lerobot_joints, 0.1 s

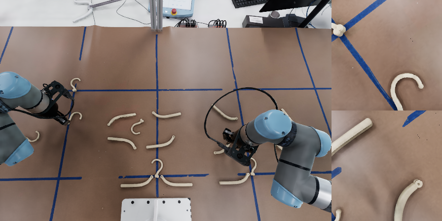R joints 27 -87 114 -76 109 -74, 318 -324 41, 0 -1 -100, 59 81 -1, 32. L joints -43 -100 -99 -109 -119 -20, 450 397 35, 0 0 -100, -62 -79 0, 39. Camera 190 -22 798, 36 -3 -93, -3 -100 2
{"right_j1.pos": 27.1, "right_j2.pos": -86.6, "right_j3.pos": 113.7, "right_j4.pos": -75.7, "right_j5.pos": 108.6, "right_j6.pos": -74.2, "right_grip.pos": 37, "left_j1.pos": -42.7, "left_j2.pos": -100.2, "left_j3.pos": -98.5, "left_j4.pos": -108.6, "left_j5.pos": -118.9, "left_j6.pos": -20.1, "left_grip.pos": 45}

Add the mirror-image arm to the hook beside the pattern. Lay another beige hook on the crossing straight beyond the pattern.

{"right_j1.pos": 27.3, "right_j2.pos": -86.3, "right_j3.pos": 112.9, "right_j4.pos": -74.8, "right_j5.pos": 108.8, "right_j6.pos": -72.2, "right_grip.pos": 37, "left_j1.pos": -42.5, "left_j2.pos": -99.8, "left_j3.pos": -98.9, "left_j4.pos": -108.7, "left_j5.pos": -118.8, "left_j6.pos": -19.5, "left_grip.pos": 44}
